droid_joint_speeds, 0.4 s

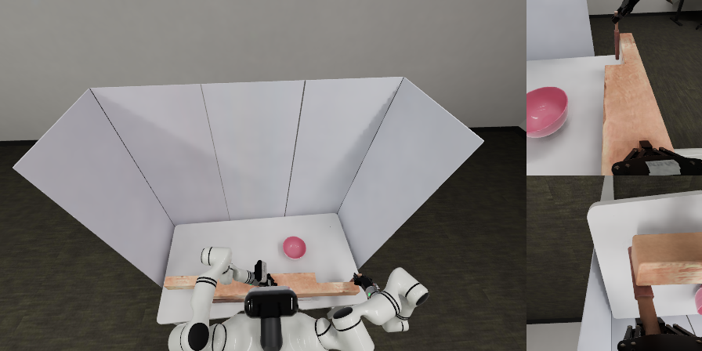R joints 27 47 144 -94 -69 66 3, 263 -494 205, 73 -2 -68, 3 100 0, 24. L joints -93 -99 -140 79 87 -39 -183, 253 -53 157, -2 -71 -70, -100 2 0, 0. Camera -77 34 1421, 66 -4 -75, -5 -100 1

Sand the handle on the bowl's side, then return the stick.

[0.01, -0.04, -0.04, 0.20, -0.13, -0.05, 0.26, 1.00, 0.00, 0.00, 0.00, 0.00, 0.00, 0.00, 0.00, 1.00]
